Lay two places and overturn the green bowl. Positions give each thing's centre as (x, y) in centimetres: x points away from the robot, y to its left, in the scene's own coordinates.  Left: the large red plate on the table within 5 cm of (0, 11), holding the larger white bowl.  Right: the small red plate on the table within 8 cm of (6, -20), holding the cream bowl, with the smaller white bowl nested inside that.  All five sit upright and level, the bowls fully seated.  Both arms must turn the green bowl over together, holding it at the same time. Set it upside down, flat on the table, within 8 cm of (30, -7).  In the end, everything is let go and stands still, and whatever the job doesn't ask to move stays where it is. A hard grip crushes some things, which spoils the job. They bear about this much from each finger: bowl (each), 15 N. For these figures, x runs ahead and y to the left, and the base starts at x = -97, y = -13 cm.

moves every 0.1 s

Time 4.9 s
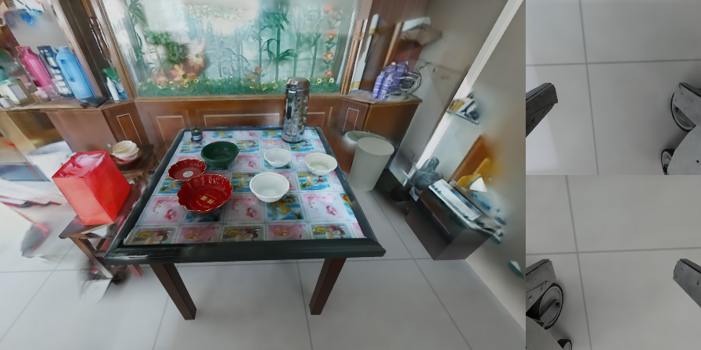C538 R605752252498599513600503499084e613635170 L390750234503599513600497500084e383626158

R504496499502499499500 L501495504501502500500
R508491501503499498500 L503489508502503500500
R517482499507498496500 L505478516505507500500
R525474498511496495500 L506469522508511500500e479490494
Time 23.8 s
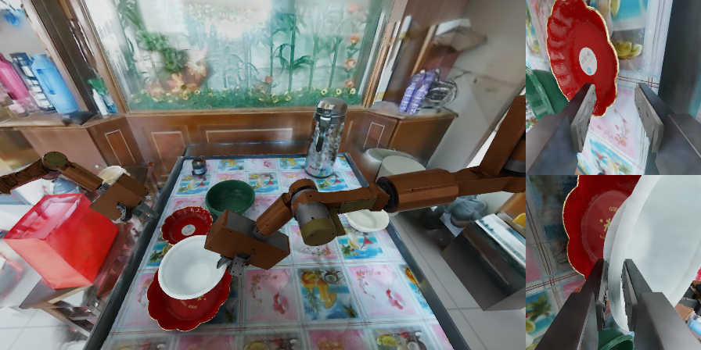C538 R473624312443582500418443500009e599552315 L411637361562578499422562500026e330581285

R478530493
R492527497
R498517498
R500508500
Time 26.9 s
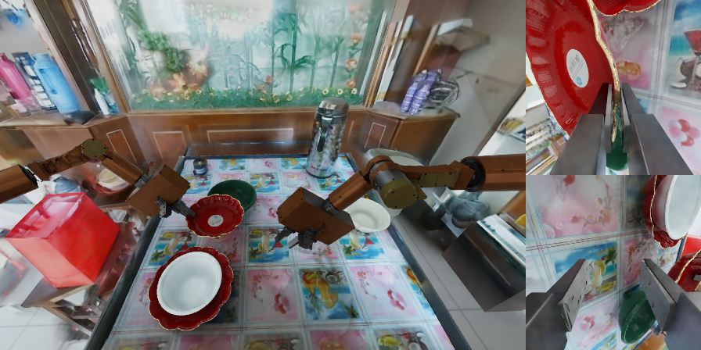C538 R516621328443582501418443499034e637543308 L451624351563578496422563503003e344579297

R555498524e544490481 L558499483501504500498
R555499524499501501500e541490480 L559499482501504500498
R555499525 L559499482500504500498
R555500524 L559500482500504500498
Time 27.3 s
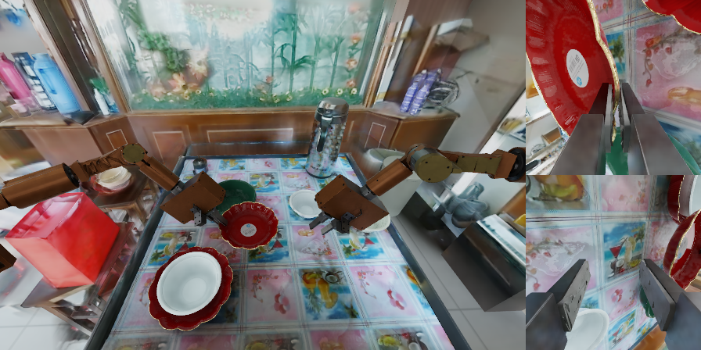C538 R539620337442581500419442499034e654541300 L476624343562578493423563508003e360580304

R555500524500501501500 L559499482500503500498e544505514
R554500524 L558499482500503500498e546504512
R555500524e524496482 L559499481500504500498
R554500524499501501500e521495483 L558499481500504500498
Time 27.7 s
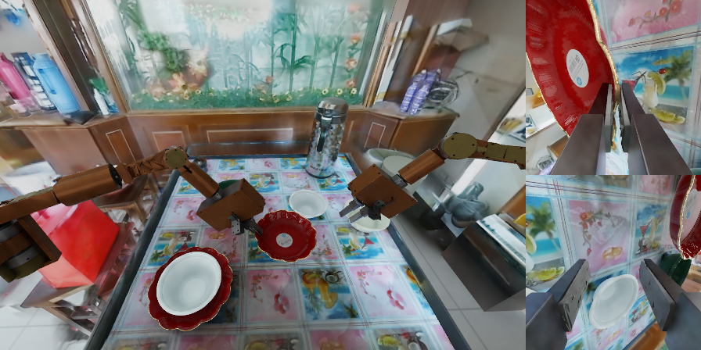C538 R562620348441581500419441499034e666542292 L501624335562578490423563511003e379581309

R554501524 L549510484501503500498
R554504523 L540522487501502500498
R553508523500501501500 L522531493
R553512523 L507537497
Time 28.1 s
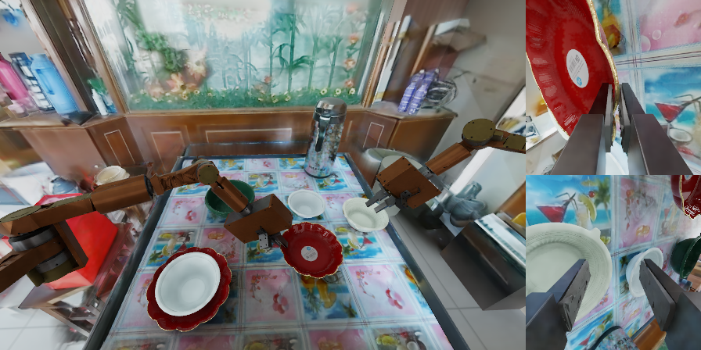C538 R586622358440580501420440499034e672544288 L515634331562578489423563514003e392584310

R552517522 L501528499
R549521521499501501500e498506502 L500518498
R541520518e495505505 L499509499
R535517516
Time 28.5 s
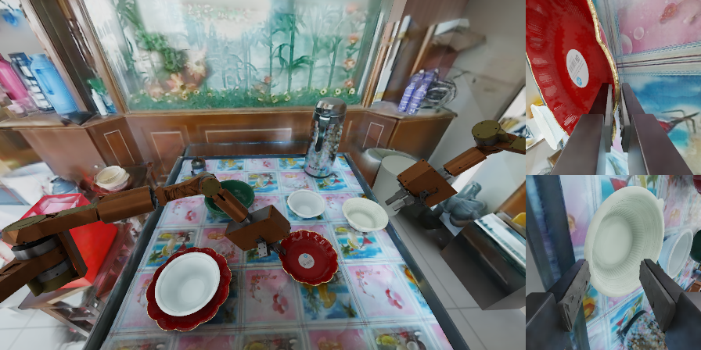C538 R606630367439579501421439500034e671547288 L514641331561578489423562514003e392588308

R522512510
R513507506
R505503502
hold
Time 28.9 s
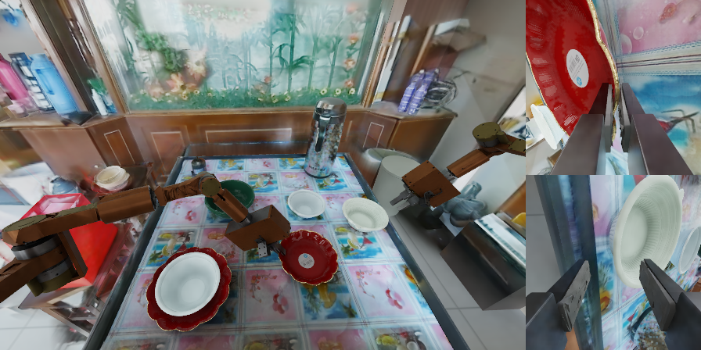C538 R611633369439579501421439501034e670549289 L514641331561578489423562514003e392588308

hold
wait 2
R497503500 L499507499499500499498
R495506500 L497513498
R490513499 L497515498
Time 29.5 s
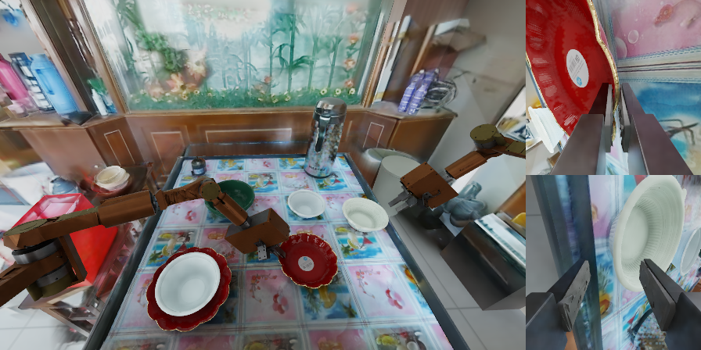C538 R610635369439579501421439501034e670550290 L514644330562578488424563514003e391590307

R484518497500500501500 L500514499
R484519497 L501507500500500500514
R486518499 L501501499500500500512
R489513499
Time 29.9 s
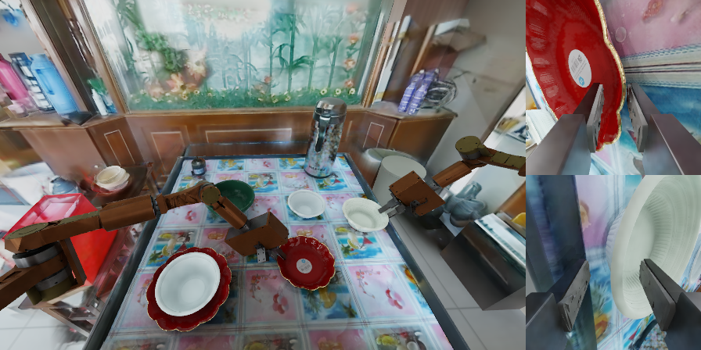C538 R604642368438579501421438501034e667553292 L514647331562578489423563514015e391592306

R493509499
R497504500500499500475
R499501500500499500475
R499500500500500500492
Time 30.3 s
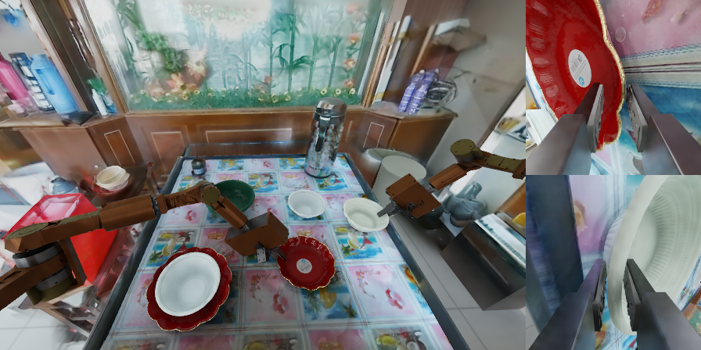C538 R602644368438579500421438500010e666554292 L514647331562578489423563513015e391592306

R500500500
hold
hold
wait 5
R499494500 L496496501
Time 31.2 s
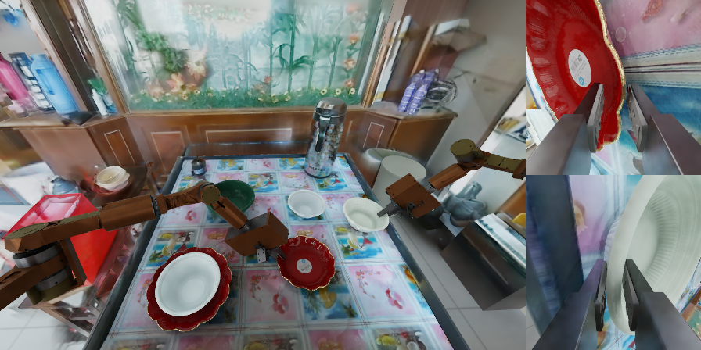C538 R602644368438579500421438500009e667553292 L514647331562578489423563513015e391591307

R499488500 L493491501
R499475500 L484482503500500500525
R499464500 L476475506500500500525
R483467489500498500500 L464478512500498499507
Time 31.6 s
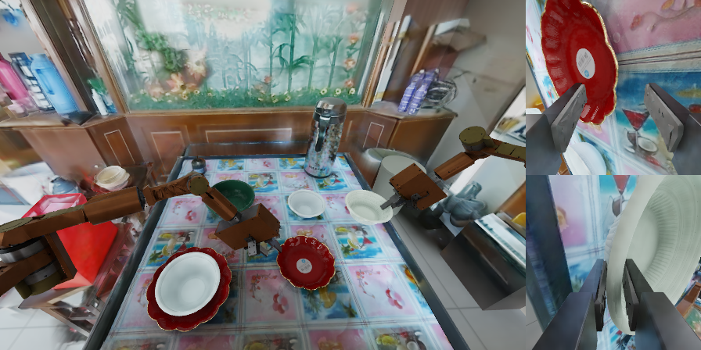C538 R600633367438579500421438500009e669549291 L506639332562577489424563513040e383589307

R466474479500497500500 L454483516500496498500
R457486472501496500500 L449487518500496498500
R452497468501495500500 L446490520500495498500
R451500467500495500500e493487506 L445491520499494498500
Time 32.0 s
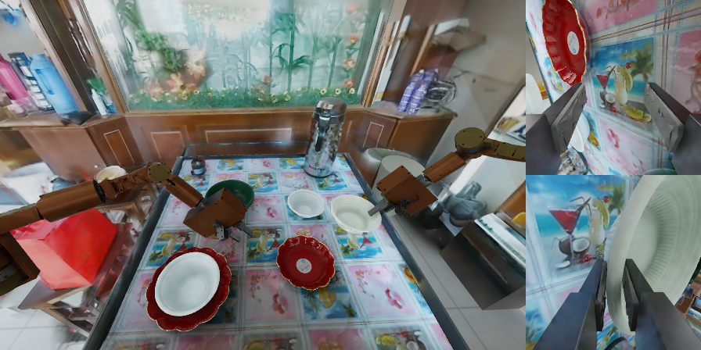C538 R582629354439579496421438496009e669544290 L484633341566575493425566508040e365587303

R451500468500496500500e489486509 L445491520499495497500
R449498469500496500500 L445491520500495497500
R450499467500495500500 L446492519500495498500
R451499467501495500500 L454493516500496498500
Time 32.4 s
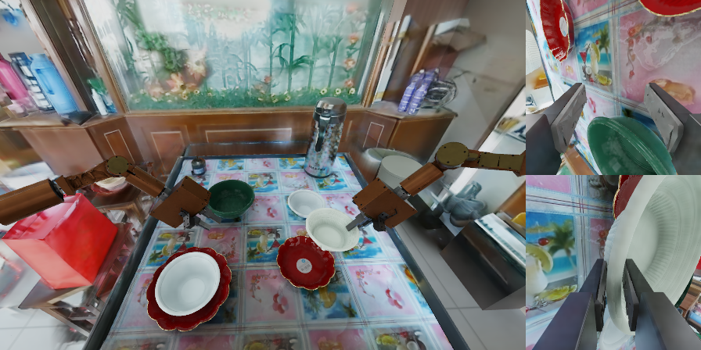C538 R560628340439579492422438491009e664540294 L462629348569572497428569503040e349587297

R451499468501495500500 L461494514500496498500
R462508475500496500500 L473496509499497499500
R472518482500497500500e478498514 L484498505
R486518491e485500509 L494499503
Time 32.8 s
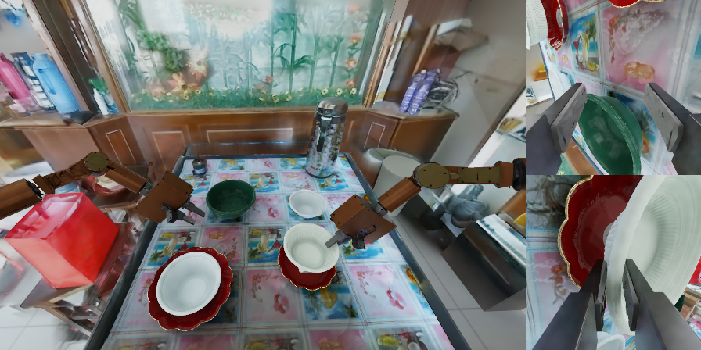C538 R545633330439579489422439487009e656539300 L452627352570571499429570500040e342586293

R497514497
R500507500
R500502500
hold
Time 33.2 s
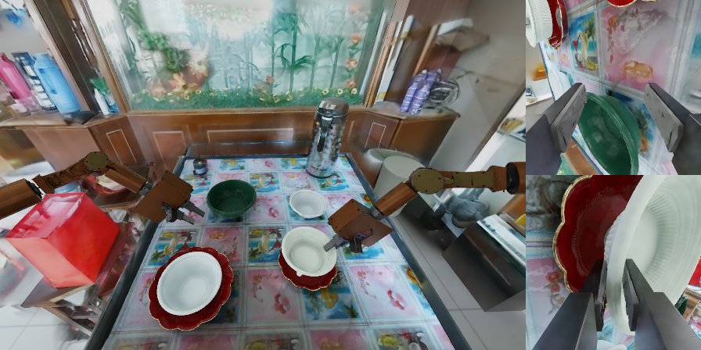C538 R545635330439579489422438487009e654540300 L452627352570571499429570500040e342586293

hold
R501504500
R502508499500500499500
R502513499
R502517499499500499500
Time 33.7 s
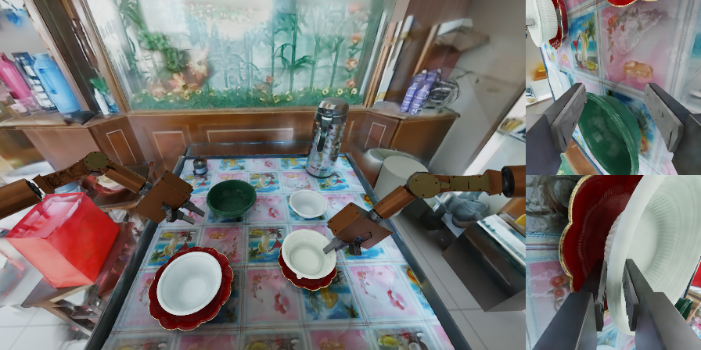C538 R545638330440579489422439487009e654541301 L452627352570571499429570500040e342586293

R502514499
R501510500
R500504500500500500511
R499500500500500500511
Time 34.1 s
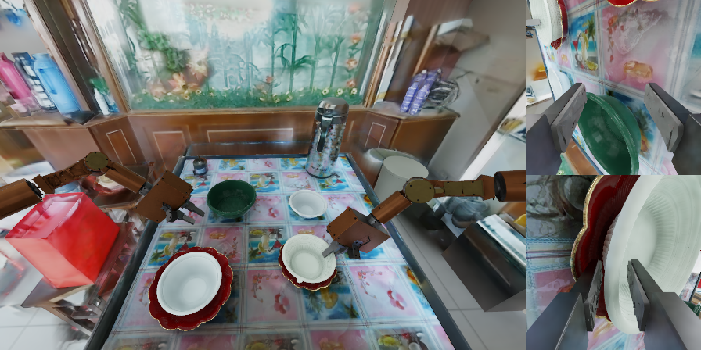C538 R546643330441580489421439488018e653543302 L452627352570571499429570500040e342586293

hold
hold
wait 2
R503496500
R506492501
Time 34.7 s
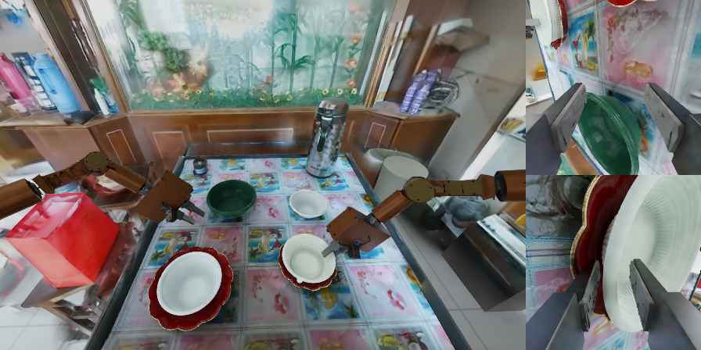C538 R546642330441580489421440488020e654542301 L452627352570571499429570500040e342586293

R514482505500500500512
R520474508500501500512
R519480527501506500500
R517489544501509501500
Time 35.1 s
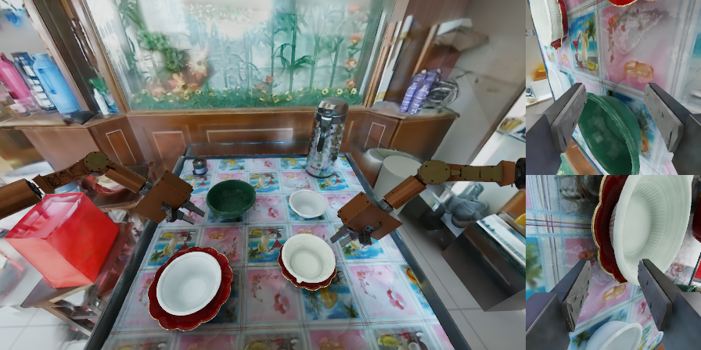C538 R554634338440580492421440491032e658540298 L452627352570571499429570500040e342586293

R514496551500511502500
R512500554500512502500
R512502554500512501500e487502508
R511501553500512501500e484501510
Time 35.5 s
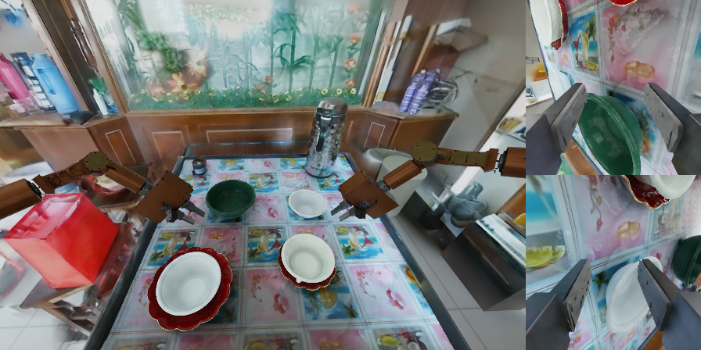C538 R560634362438578504422438506032e655542300 L452627352570571499429570500040e342586293

R509501545500510501500
R507500538500508501500
R505500525500505501500
R503501514501503501500
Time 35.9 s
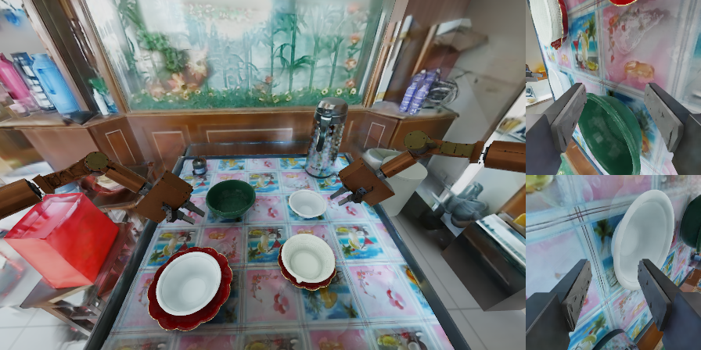C538 R563634376438577511424437514032e650544303 L452627352570571499429570500040e342586293

R501501506
hold
hold
hold
R496505501
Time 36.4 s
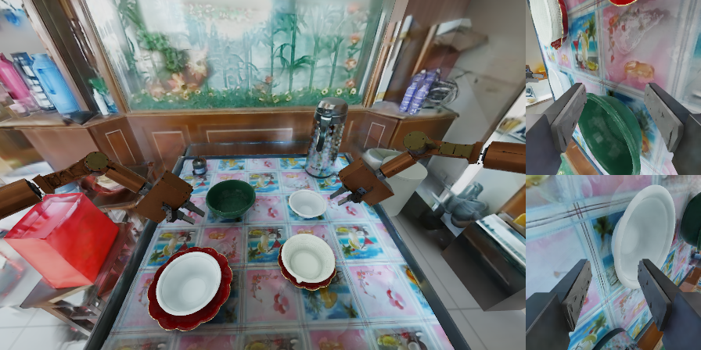C538 R563634377437577512424436514032e650545303 L452627352570571499429570500040e342586293

R491510502
R485518503
R480524504499499500500
R484520502
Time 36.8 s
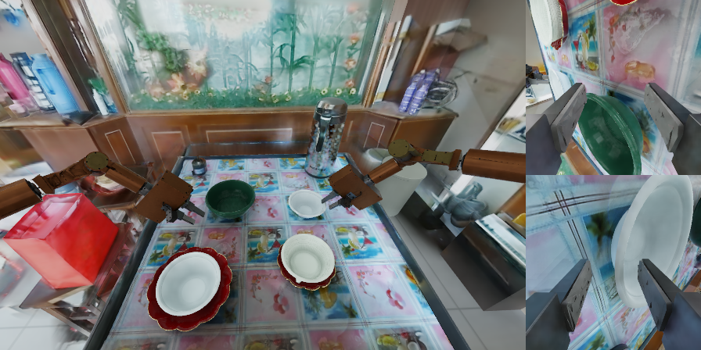C538 R556642379437577511424436514032e644549306 L452627352570571499429570500040e342586293

R489513501
R494506500500500500476
R498501500500500500476
R500500501500500500494
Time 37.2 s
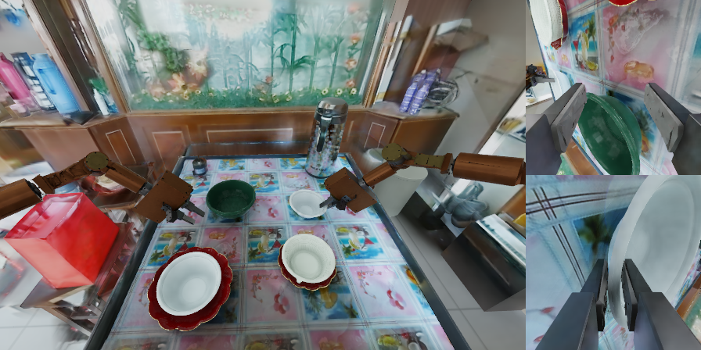C538 R554645379437577511424436514008e641551307 L452627352570571499429570500040e342586293

R500500500
hold
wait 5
R500494500
R500489500
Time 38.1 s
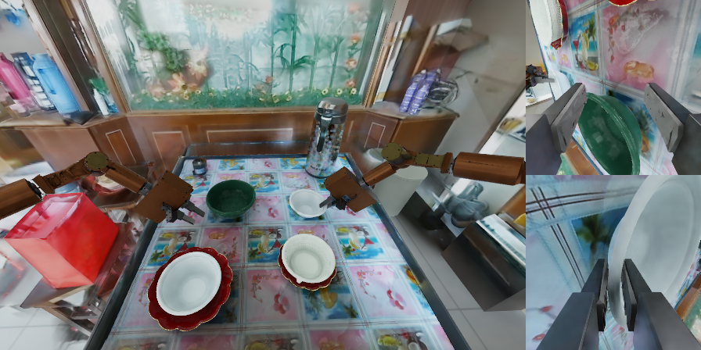C538 R554643379437577511424436514008e641550307 L452627352570571499429570500040e342586293

R500477501
R500467501
R500460500
R500456499
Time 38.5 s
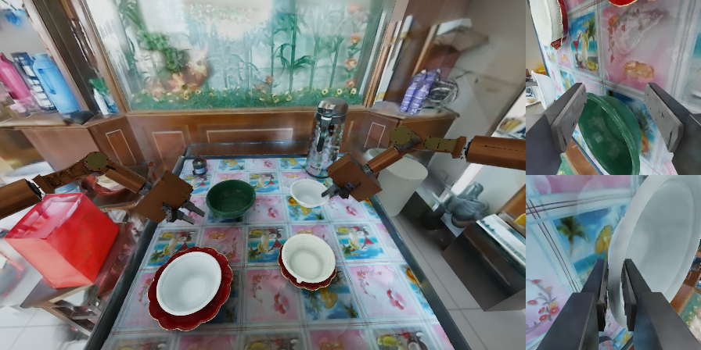C538 R554629379437577510424436514008e644542306 L452627352570571499429570500040e342586293

R497464482501496498500
R494473466501493497500
R493485455500491496500
R492496448500489494500e504472493
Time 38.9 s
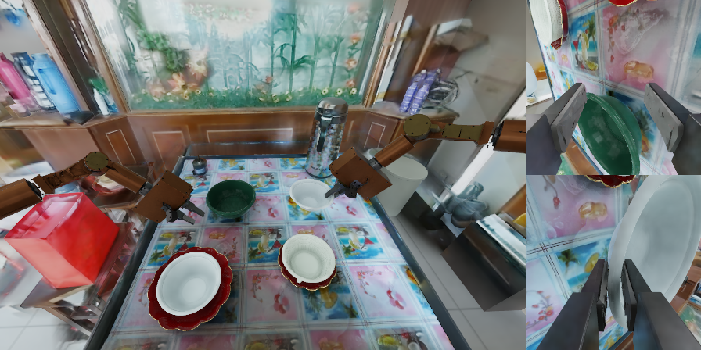C538 R551620363441581504420441505008e648532303 L452627352570571499429570500040e342586293

R490499446501489494500e500471494
R490498447501489495500
R491500447500489495500
R491502448500489494500
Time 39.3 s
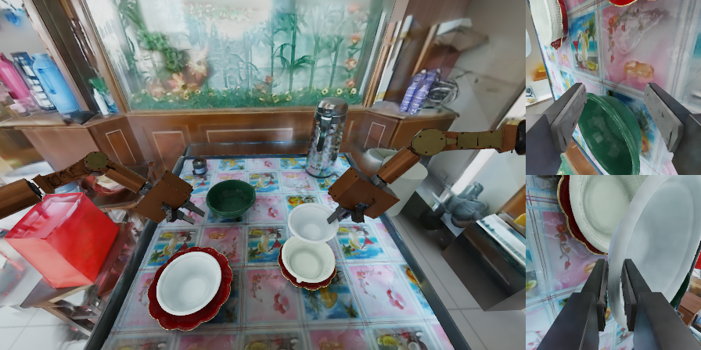C538 R547620339448585494415448491008e648523301 L452627352570571499429570500040e342586293

R494512464500492496500
R496522478500495498500
R499520490e492500504
R499514497e493500503
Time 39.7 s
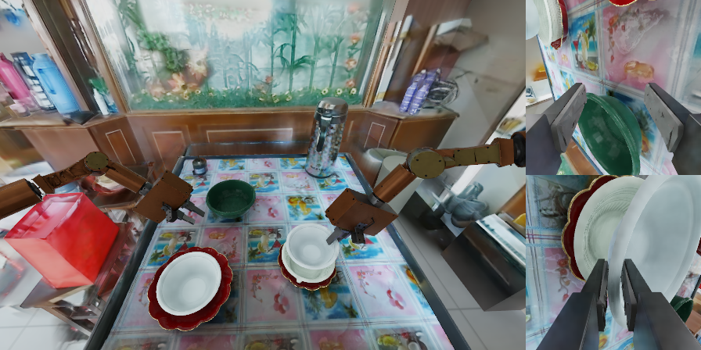C538 R546627330451587491414450486008e645521302 L452627352570571499429570500040e342586293

R499507500
hold
hold
hold
R500504500
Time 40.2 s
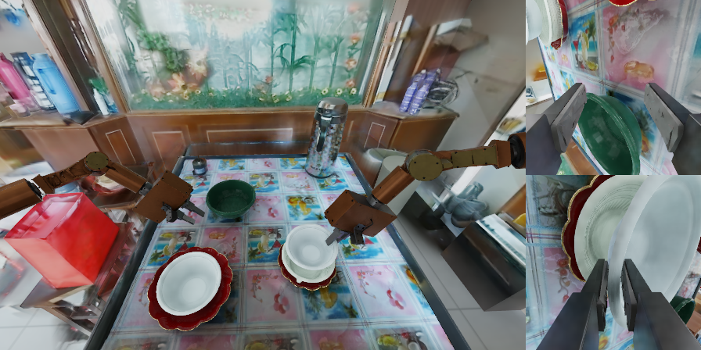C538 R545629331451587491414450485008e644522302 L452627352570571499429570500040e342586293

R499508500500500498500
R499513499
R499516499501500498500
R500514499
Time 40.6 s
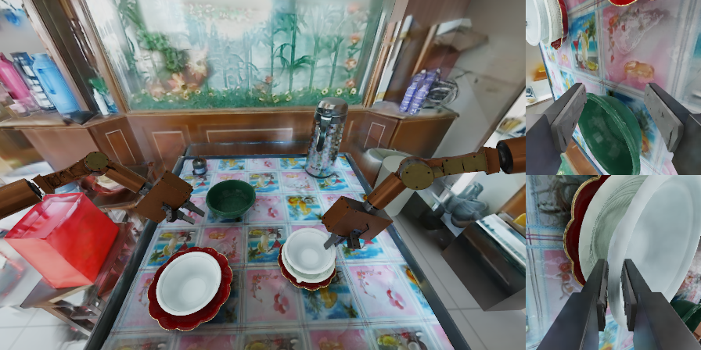C538 R545634331454588492413453485008e641523304 L452627352570571499429570500040e342586293

R499509499
R498504499500500500511
R497500499499500500511
hold
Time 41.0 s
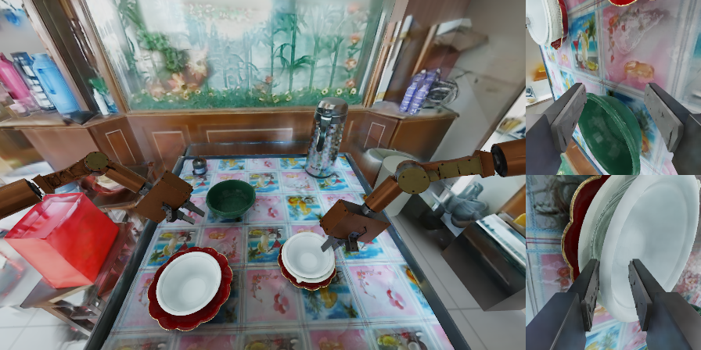C538 R544636330454588491413453485019e640524305 L452627352570571499429570500040e342586293

hold
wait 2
R503495500
R506490501
R507478506501501501522
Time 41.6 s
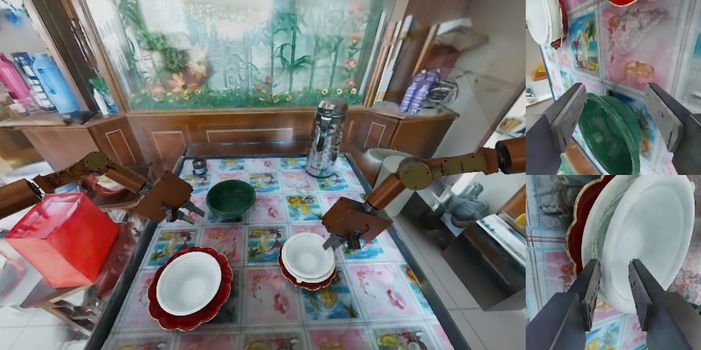C538 R546633331454588491413453486027e641523304 L452627352570571499429570500040e342586293

R507468509500502502522
R482480519500504507500
R457495528500507511500
R449503529499507512500
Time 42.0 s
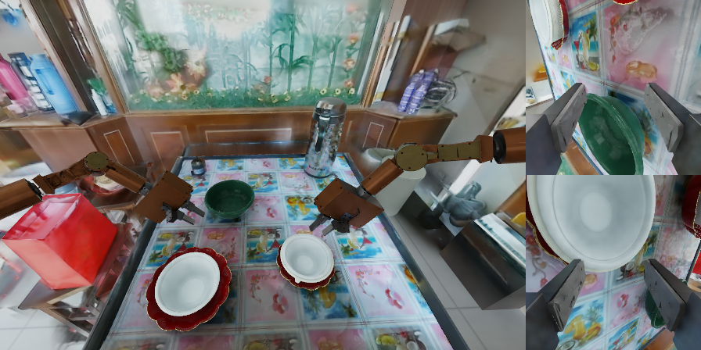C538 R535625340443582495418443492041e640525305 L452627352570571499429570500040e342586293

R448505527498507512500
R455505524499507510500e474520513
R462504520500505509500e476516510
R474502513499503506500
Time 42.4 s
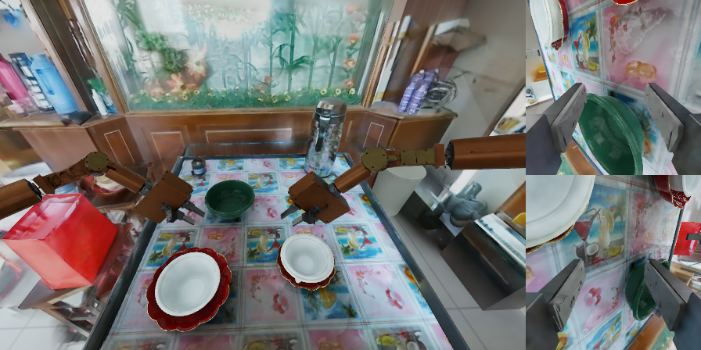C538 R517627350431573500427431499041e631534310 L452627352570571499429570500040e342586293

R486503507499502503500
R493501503
R498501501
hold
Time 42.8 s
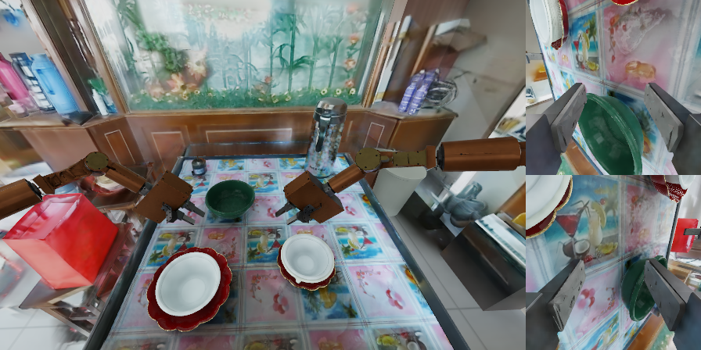C538 R515627352430571501429430501041e629536311 L452627352570571499429570500040e342586293

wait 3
B505502500
B510504500
B514505500
B517506500
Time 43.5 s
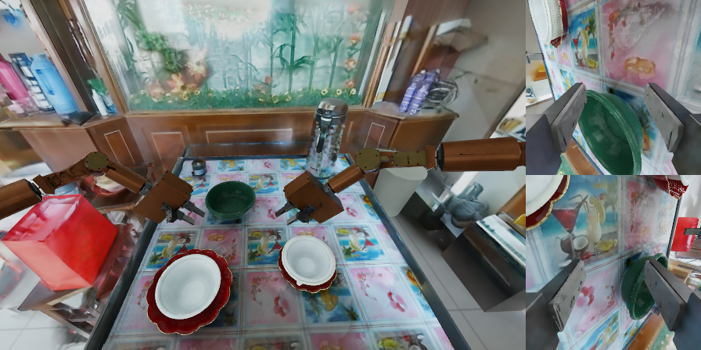C538 R511625351430571501429430500041e626534310 L449625351570571499429570500040e339583292

B518507500
B518507500
B518507500
B518507500
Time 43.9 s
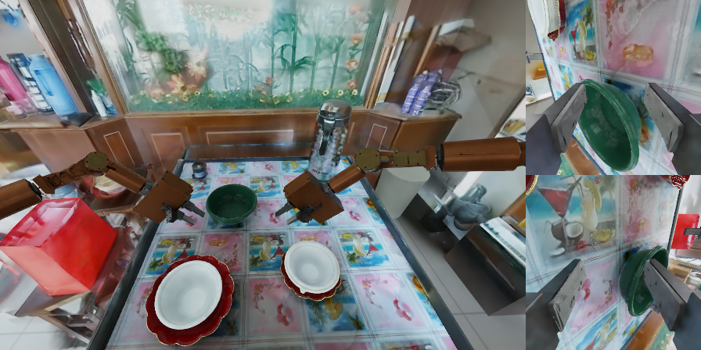C538 R512623357430571499429430499041e627531318 L449623356570571500429570499040e341581295

B518507500
B518507500
B518507500
B518507500
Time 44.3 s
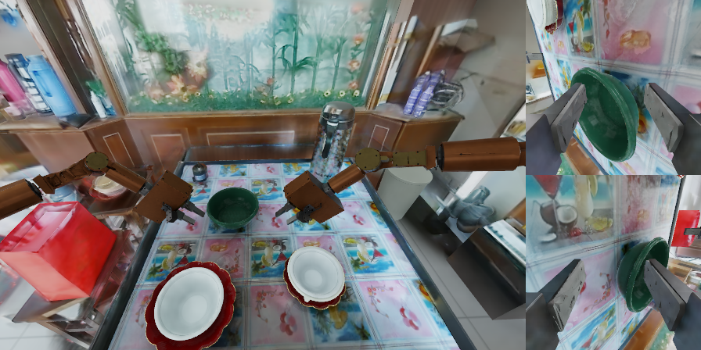C538 R514625356430571500429430500041e628533315 L451625356570571499429570500040e342583296

B518507500
B518507500
B518507500
B518507500
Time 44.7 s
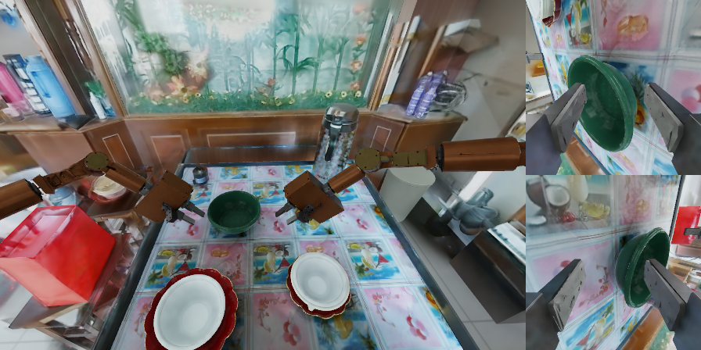C538 R513625355430571500429430500041e628534316 L451625355570571500429570499040e342583294

B518506500
B518506500
B518507500
B518507500
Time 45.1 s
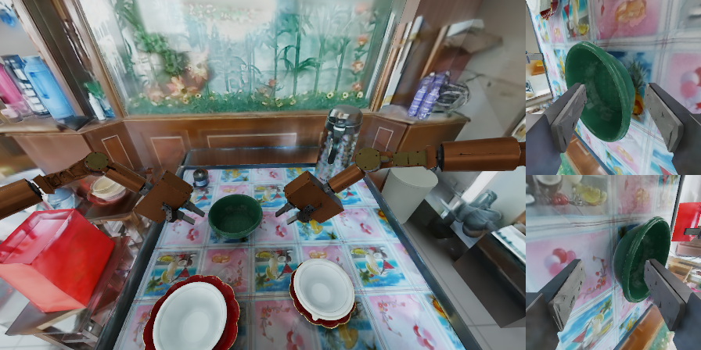C538 R516624353430571500429430499041e631533314 L453624352570571500429570499040e345583292

B518507500
B519507500
B519507500
B518507500
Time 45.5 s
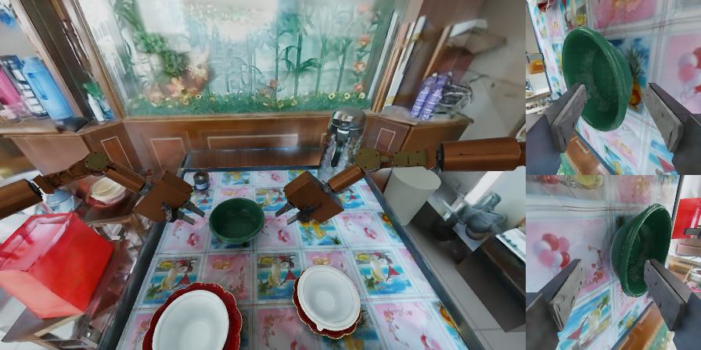C538 R514620360430571499429430499041e629529322 L451620359570571500429570498040e343578298

B518507500
B518507500
B518507500
B518507500
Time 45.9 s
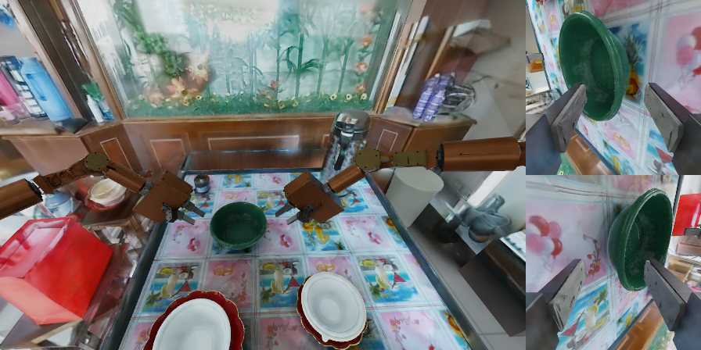C538 R515624356430571500429430500041e629533316 L452624355570571499429570499040e343582295

B518507500
B518507500
B514505500
B509503500
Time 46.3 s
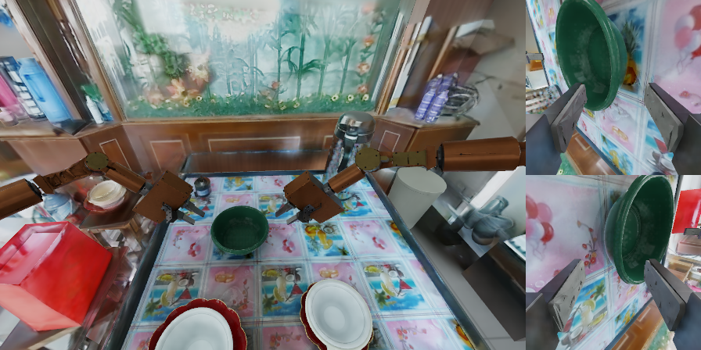C538 R514624354430571500429430500041e629533315 L451624354570571500429570499040e343583293

B505502500
hold
hold
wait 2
R497503499 L503503499
